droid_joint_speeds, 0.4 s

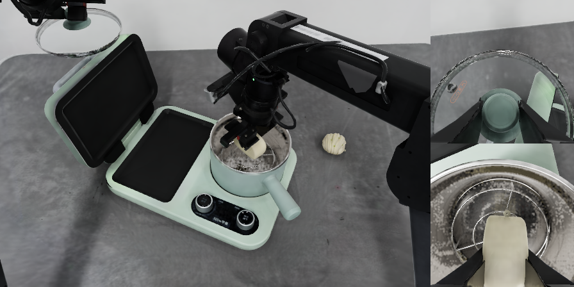R joints 33 120 112 -74 -2 -9, 363 -66 125, 5 5 -100, 68 -73 0, 28. L joints -6 117 138 -69 1 0, 513 251 315, 65 -7 -75, -10 -99 0, 30. Camera -40 17 629, 62 -2 -78, -3 -100 0

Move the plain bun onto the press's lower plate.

[0.01, 0.01, 0.57, -0.45, 0.01, 0.00, 0.71, 0.00, 0.00, 0.00, 0.00, 0.00, 0.00, 0.80]
